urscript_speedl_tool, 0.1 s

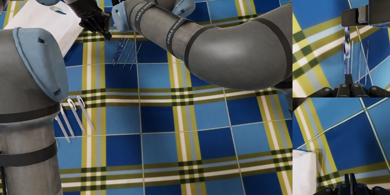R -88 789 802, -47 87 15, 82 50 -27, 6. L -122 791 715, 48 87 -15, 82 -50 -28, 1. Camera 844, 1 86 52, 100 -1 0

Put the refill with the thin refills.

speedl(in_tool([0.038, -0.015, -0.024, 0.00, 0.00, 0.00]), a=5) # right
rq_move(255) # right
speedl(in_tool([-0.040, 0.014, -0.030, 0.00, 0.00, 0.00]), a=5) # left
rq_move(255) # left
